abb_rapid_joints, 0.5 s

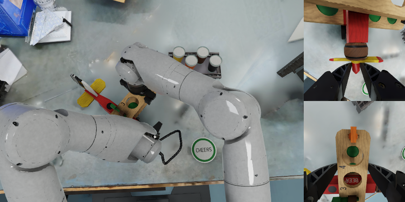R joints 19 -92 -41 -63 -141 1 -67, 466 44 139, -1 1 -100, -64 -77 0, 74. L joints 139 84 -132 -125 116 -31 12, 307 -1 97, 23 -12 -97, 74 -62 25, 31. Camera 120 6 1026, 34 -2 -94, -5 -100 0
T_ROB_R: MoveAbsJ [19.1,-92.1,-40.8,-62.6,-140.7,1.2,-66.9], vmax, fine, tool0;
T_ROB_R: g_MoveTo 73.9;
T_ROB_L: MoveAbsJ [139.3,83.8,-131.8,-124.6,116.3,-30.6,11.9], vmax, fine, tool0;
T_ROB_L: g_MoveTo 30.7;

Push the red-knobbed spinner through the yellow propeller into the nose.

T_ROB_R: g_MoveTo 33.1;
T_ROB_L: MoveAbsJ [134.7,81.4,-133.5,-127.1,115.5,-30.4,14.8], vmax, fine, tool0;
T_ROB_L: g_MoveTo 35.0;
